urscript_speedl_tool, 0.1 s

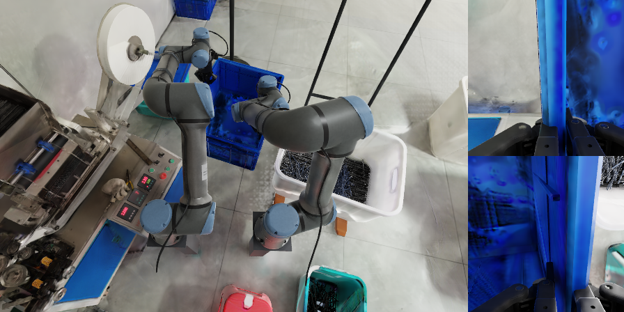R 160 1048 650, 2 96 -28, 93 -12 -34, 12. L -134 1045 985, 2 99 -10, 94 -5 -34, 6. Camera 1778, 2 89 46, 100 -2 0

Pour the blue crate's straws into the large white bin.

speedl(in_tool([0.009, -0.022, 0.062, -0.01, 0.02, -0.01]), a=5) # right
rq_move(254) # right
speedl(in_tool([-0.007, -0.020, 0.067, 0.00, 0.01, -0.02]), a=5) # left
rq_move(255) # left
